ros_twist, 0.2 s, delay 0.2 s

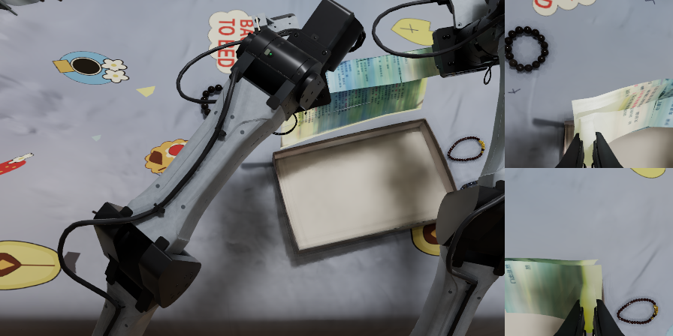R 485 -306 239, 40 9 -91, 21 -98 0, 8. L 424 -53 244, 53 -2 -85, 19 -97 14, 8. Camera -1 2 873, 43 -1 -91, 0 -100 0

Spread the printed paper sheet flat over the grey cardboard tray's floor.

right_twist: {linear: {x: 0.000, y: 0.001, z: -0.002}, angular: {x: 0.00, y: 0.00, z: 0.00}}
right_gripper: {position: 0.000}
left_twist: {linear: {x: 0.000, y: -0.001, z: -0.007}, angular: {x: 0.02, y: 0.02, z: 0.00}}
left_gripper: {position: 0.000}
